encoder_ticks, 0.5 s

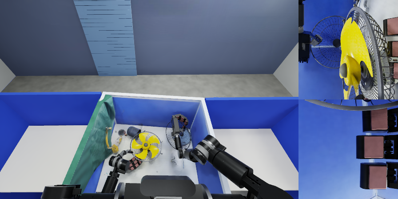R joints -31 118 57 42 39 -72 -89, 676 -276 269, 66 -31 -69, 62 -30 72, 10, tips -20 93 160, -34 106 136, -40 120 107, -37 139 83. L joints 77 116 -76 -81 11 88 -142, 449 192 114, 93 3 -38, 22 76 61, 59, tips -26 -97 157, -15 -162 173, -21 -184 148, -29 -195 116. Camera -48 48 1421, 66 1 -75, 1 -100 -1
1696,3387,2695,2527,2491,1233,1036,10,-20,93,160,-34,106,136,-40,120,107,-37,139,83,2919,3362,1179,1129,2174,3045,433,59,-26,-97,157,-15,-162,173,-21,-184,148,-29,-195,116

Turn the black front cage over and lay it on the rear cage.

1688,3379,2752,2576,2200,1002,744,9,-19,93,161,-34,105,136,-40,120,108,-37,139,83,2919,3362,1179,1129,2174,3045,433,58,-27,-97,157,-15,-162,173,-21,-184,148,-29,-196,117
